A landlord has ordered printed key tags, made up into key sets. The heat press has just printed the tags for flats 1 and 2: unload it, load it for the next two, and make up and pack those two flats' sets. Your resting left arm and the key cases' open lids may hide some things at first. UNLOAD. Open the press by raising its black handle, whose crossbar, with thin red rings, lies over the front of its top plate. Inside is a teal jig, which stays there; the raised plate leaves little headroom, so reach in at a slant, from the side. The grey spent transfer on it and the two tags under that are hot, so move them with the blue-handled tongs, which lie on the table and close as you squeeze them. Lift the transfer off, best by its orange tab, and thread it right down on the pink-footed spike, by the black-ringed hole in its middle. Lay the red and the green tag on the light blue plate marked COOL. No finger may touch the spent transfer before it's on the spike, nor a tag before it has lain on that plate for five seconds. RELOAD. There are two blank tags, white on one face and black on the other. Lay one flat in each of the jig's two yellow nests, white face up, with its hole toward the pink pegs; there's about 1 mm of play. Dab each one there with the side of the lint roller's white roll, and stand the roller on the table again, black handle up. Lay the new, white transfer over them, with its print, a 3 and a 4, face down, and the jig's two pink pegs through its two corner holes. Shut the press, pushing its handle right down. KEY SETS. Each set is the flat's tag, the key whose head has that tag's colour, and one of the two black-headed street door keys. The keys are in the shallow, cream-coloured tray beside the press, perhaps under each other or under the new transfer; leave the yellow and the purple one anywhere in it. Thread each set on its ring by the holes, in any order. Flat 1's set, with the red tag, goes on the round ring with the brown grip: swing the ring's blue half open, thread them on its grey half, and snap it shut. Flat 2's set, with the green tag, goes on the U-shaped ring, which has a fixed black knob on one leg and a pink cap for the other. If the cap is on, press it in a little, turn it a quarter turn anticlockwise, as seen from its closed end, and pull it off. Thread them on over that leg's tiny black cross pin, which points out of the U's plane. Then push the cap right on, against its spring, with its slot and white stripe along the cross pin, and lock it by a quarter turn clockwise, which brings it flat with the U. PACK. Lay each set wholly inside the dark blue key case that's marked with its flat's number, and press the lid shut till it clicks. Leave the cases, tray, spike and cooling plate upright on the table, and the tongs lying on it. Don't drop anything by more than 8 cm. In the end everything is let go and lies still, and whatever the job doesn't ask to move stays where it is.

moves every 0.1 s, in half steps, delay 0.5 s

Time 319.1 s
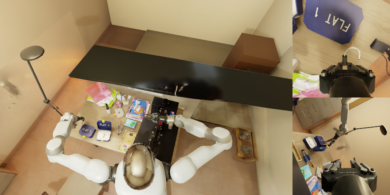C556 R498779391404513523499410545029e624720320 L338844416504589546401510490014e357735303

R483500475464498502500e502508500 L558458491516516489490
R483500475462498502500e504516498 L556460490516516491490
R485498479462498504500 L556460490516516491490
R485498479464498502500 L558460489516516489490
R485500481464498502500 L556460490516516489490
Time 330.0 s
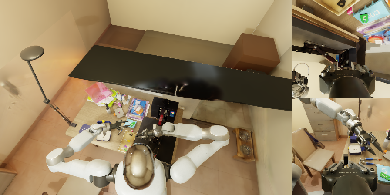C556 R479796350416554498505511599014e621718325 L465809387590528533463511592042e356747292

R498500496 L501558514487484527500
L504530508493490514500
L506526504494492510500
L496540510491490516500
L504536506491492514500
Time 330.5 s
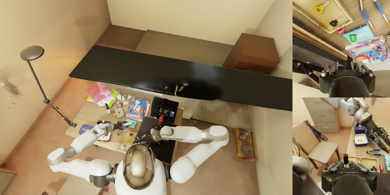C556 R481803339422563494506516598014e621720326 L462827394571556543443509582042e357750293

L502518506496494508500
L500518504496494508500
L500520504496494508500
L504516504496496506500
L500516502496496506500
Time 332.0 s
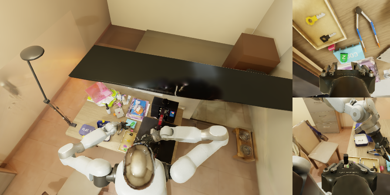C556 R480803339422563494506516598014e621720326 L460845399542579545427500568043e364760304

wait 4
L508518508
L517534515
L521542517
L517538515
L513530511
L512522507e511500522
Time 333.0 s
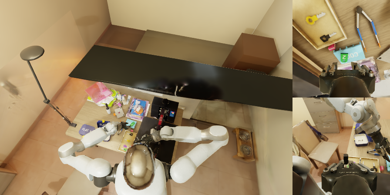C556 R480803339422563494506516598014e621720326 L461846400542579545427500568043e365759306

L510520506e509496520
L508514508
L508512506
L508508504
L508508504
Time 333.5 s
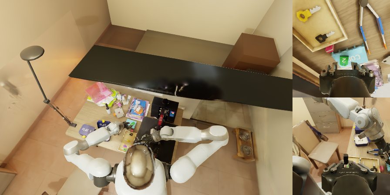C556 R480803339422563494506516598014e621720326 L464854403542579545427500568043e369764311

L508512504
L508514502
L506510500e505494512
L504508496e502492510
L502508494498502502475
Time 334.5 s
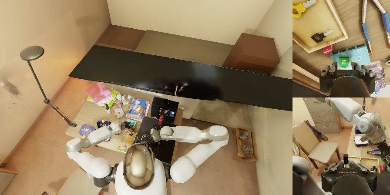C556 R480803339422563494506516598014e621720326 L467858406542578546427500568039e371764315

L500508494
L498506494
L498506494
L500506494
L500506494
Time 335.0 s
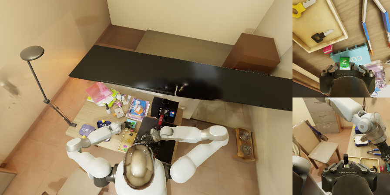C556 R480803339422563494506516598014e621720326 L467858406542578546427499568029e371764315

L498506494
L498506494
L500506494
L500506494
L498506494
L498506494
L500506494
L500506494
L500476494
L500446492
L507414476500510494490
L518394463503520488490
L516396447503524486490
L521398439501526484490
L521398439501526484490
L521398439503528484490
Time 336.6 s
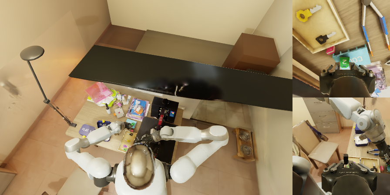C556 R480803339422563494506516599014e621720326 L466854402543580542428501570029e369761314

L519398439503528484490
L517400439503526484490
L517400437503526484490
L517402435501526486490
L517404435503526486490
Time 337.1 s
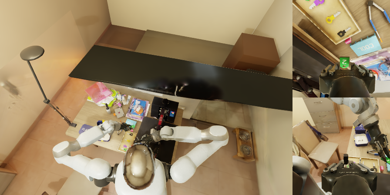C556 R480803339422563494506516599014e621720326 L469834388558575531444510582029e360749305

L517406433503528484490
L515416431503526486490
L515424433503524488490
L514460455504514492490
L511492485504504496490
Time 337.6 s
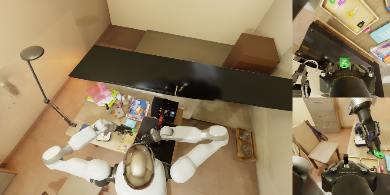C556 R480803339422563494506516599014e621720326 L472809367575566511470519593029e355739293

L508504492
L508502494
L510502494
L508502496
L508502494504504500490
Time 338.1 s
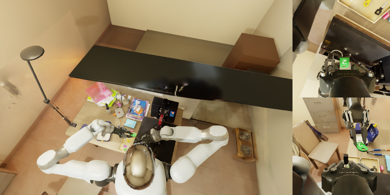C556 R480803339422563494506516599014e621720326 L475795352581558497489521597029e353735287

L508498496
L508492500
L506490502
L506490502
L506490502
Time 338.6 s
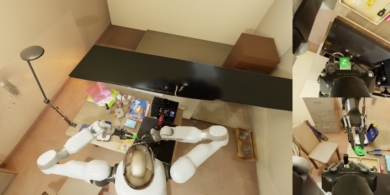C556 R480803339422563494506516599014e621720326 L476798350581558496489522597029e353735287

L504492502
L504492502
L502496502
hold
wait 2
L502504502498500496490
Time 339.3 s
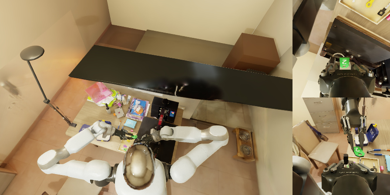C556 R480803339422563494506516599014e621720326 L476799350581558496490521597029e353735287

L504508502498498492490
L500514500496498494490
L500514500
L500512500
L502512498
L502514498
L502514498
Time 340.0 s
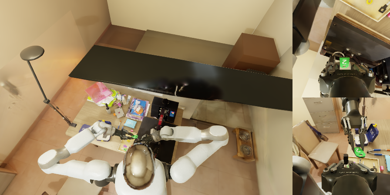C556 R480803339422563494506516599014e621720326 L477799350583555496491521597029e354736288

L502516498
L504520498
L504522498
L504524496
L504522494490502500490
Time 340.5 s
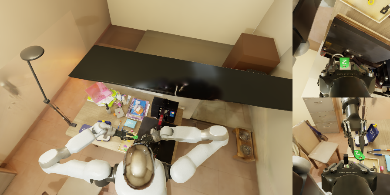C556 R480803339422563494506516599014e621720326 L478801349584555496491522597029e354737288

L504518496482504501490
L500512502486502501490
L498510502484504501490
L498510500478506501490
L500510502474506501490
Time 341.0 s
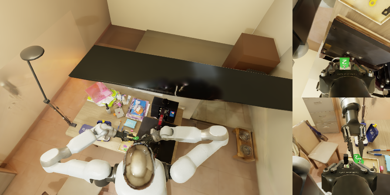C556 R480802339422563494506516599014e621720326 L479805349584555495491522597029e354738290

L500510500474508501490
L500510500474508501490
L500510500474506501490
L498506502486502501490
L496504504
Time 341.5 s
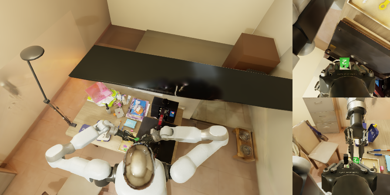C556 R480802339422563494505516599014e621720326 L480808347583553481497539592029e357742298

L496502502
hold
hold
hold
hold
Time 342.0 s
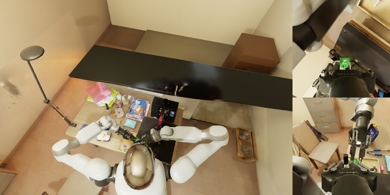C556 R480802339422563494505516599014e621720326 L481810347581549467502554584029e361746307

L500500500498500500514
L500500500498500500513
L500500500500500500510
hold
hold
hold
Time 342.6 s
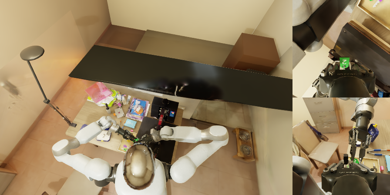C556 R480802339422563494505516599014e621720326 L481810347581549467501555584029e361746307

hold
L481492517
L459484534
L447510532511506512482
L447538514521512521482
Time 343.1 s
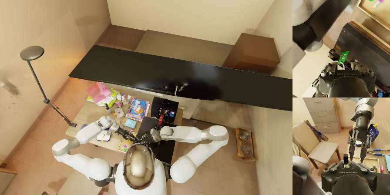C556 R480802339422563494505516599014e621720326 L480810347581549467501555583040e361746307

L456548494523516521487
L461552484523518521500
L463552482523518523500
L463550482523516523500
L463550482523516521500
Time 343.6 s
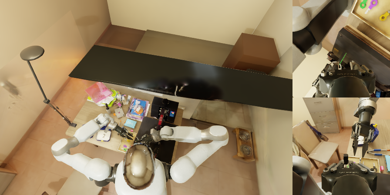C556 R480802339422563494505516599014e621720326 L473811351577554466502551586031e360744307

L463552482523518521500
L463552482523518523500
L463552482523518523500
L481528487513510511500
L483524487510510510500
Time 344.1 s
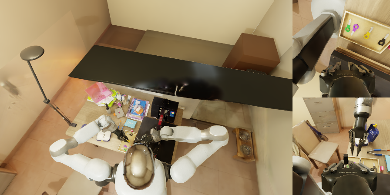C556 R480802339422563494505516599014e621720326 L462825348558576470507532595023e359742305

L474532491517512515500
L479532485515510513500
L489518488506506506500e498482504
L488516491504504506500e500478508
L484516499508506508500
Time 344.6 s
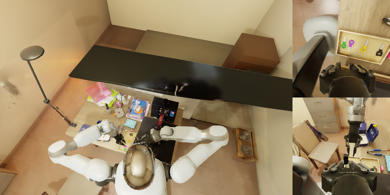C556 R480802339422563494505516599014e621720326 L454836344541588477516518597023e358741303

L488516493506506508500
L492512496506504506500
L492510496506504506500
L492512494504502506500e502478510
L492512494504502504500e503474514
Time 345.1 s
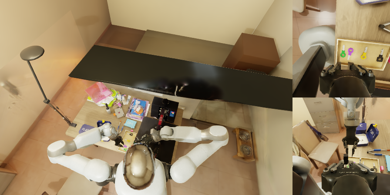C556 R480802339422563494505516599014e621720326 L449843343530594485522508597023e358738303

L490510496504504504500
L494506496
hold
Le502490508
Le502490508
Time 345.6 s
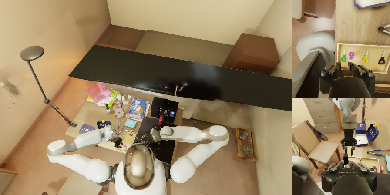C556 R480802339422563494505516599014e621720326 L447846342525596489525505597023e358736304

hold
hold
hold
hold
hold
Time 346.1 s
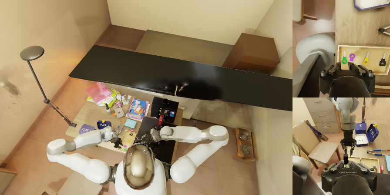C556 R480802339422563494505516599014e621720326 L445847342523597490526503596023e358733305

hold
hold
hold
hold
hold
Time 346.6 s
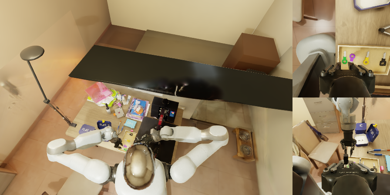C556 R480802339422563494505516599014e621720326 L445847342523597490527503596023e358733305

hold
hold
hold
L506522500502500502500
L512542499
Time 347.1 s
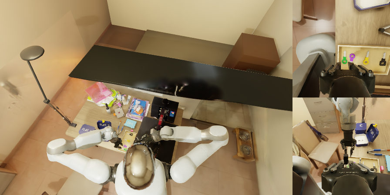C556 R480802339422563494505516599014e621720326 L446847342523597490527503596023e358733305

L508550494
L502544498e518496535
L502534498e518486537
L498526502
L498522502
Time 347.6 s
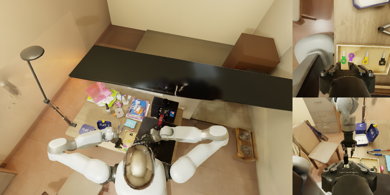C556 R480802339422563494505516599014e621720326 L447849342523597491527502596023e359733307

L498518500502500502500
L500516498e515484527
L500512498e517476531
L496512502
L496514502
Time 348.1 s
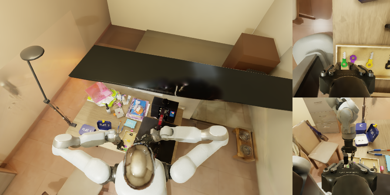C556 R480802339422563494505516599014e621720326 L449858341523597491527502596023e362734314

L498514500
L498510500e517480525
L498506500e515478523
L490506498
L490506498498500502477
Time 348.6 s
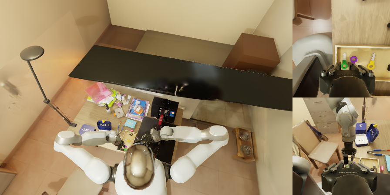C556 R480802339422563494505516599014e621720326 L450862341522597492527501596023e365731320

L490506498498500502477
L492504502500498502487
L492504504500498502488
L492504504500500502488
L492504504500500502488
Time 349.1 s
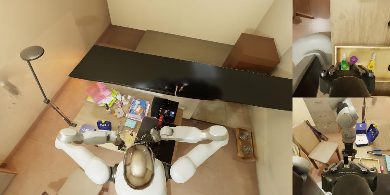C556 R480802339422563494505516599014e621720326 L451862341523597492527502596018e368729323

L492504504
L492504504
L492504504
L492504504
L492504504
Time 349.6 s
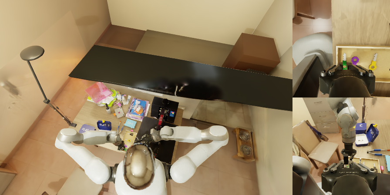C556 R480802339422563494505516599014e621720326 L451863340523597491527502596012e368729323

L492504504
L492504504
L492504504
L492504504
L492504504
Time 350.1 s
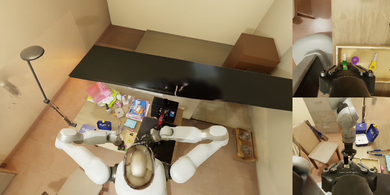C556 R480802339422563494505516599014e621720326 L451863340523597491528502596012e368729323

L492504504
L492504504
L492504504
L492504504
L492504504
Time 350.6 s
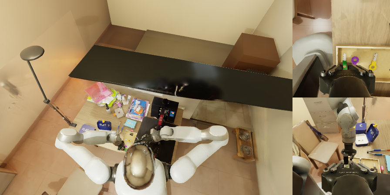C556 R480802339422563494505516599014e621720326 L451863340523597491528502596012e368729323

L492504504
L492504504
L492504504
L492504504
L492504504
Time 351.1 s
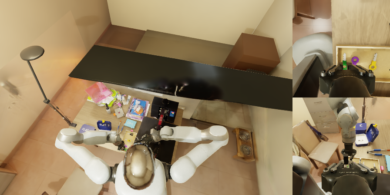C556 R480802339422563494505516599014e621720326 L451863340523597491528502596012e368729323

L492504504
L492504504
L494472504
L494442504
L517412511500498492490
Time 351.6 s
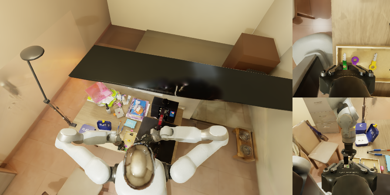C556 R480802339422563494505516599014e621720326 L451863340523597491528502596012e368729323

L531400517495498488490e487452475
L537394526495498486490e493452480
L537394526495500486490
L535394526493498484490
L537394528495498484490
